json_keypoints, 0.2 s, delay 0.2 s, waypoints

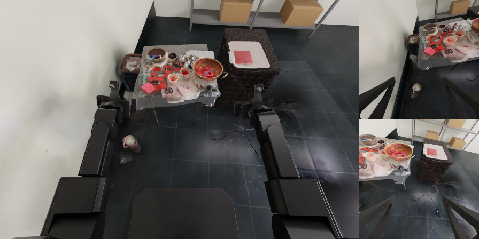R 603 -280 210, 83 -9 -54, -1 -99 15, 99. L 612 277 222, 84 10 -53, 0 -98 -18, 99. Base. Camera 219 24 730, 50 0 -87, 0 -100 0
{"right": {"points": [502.6, -269.7, 275.6, 603.0, -221.2, 201.3, 602.3, -339.0, 219.0]}, "left": {"points": [510.6, 265.3, 286.0, 611.9, 218.3, 211.8, 611.6, 335.8, 233.0]}, "base": [0.0, 0.0, 0.000]}

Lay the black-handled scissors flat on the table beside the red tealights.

{"right": {"points": [502.6, -269.7, 275.6, 603.1, -221.2, 201.5, 602.5, -339.0, 219.2]}, "base": [18.9, -5.8, -0.009]}
